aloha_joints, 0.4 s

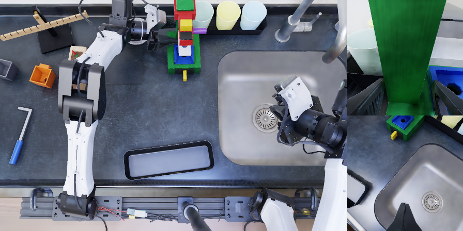R joints -20 61 69 -75 -32 -52, 237 -235 237, 47 37 -80, 61 -79 0, 0. L joints -10 147 113 -9 73 44, 532 -4 70, 5 -98 -21, -100 -5 2, 55. Camera 60 0 885, 24 0 -97, 1 -100 0
[-0.167, 2.573, 1.967, -0.158, 1.268, 0.760, 0.58, -0.348, 1.060, 1.201, -1.306, -0.554, -0.900, 0.00]

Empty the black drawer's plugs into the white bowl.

[-0.180, 2.577, 1.995, -0.131, 1.249, 0.735, 0.58, -0.348, 1.060, 1.201, -1.306, -0.554, -0.900, 0.00]
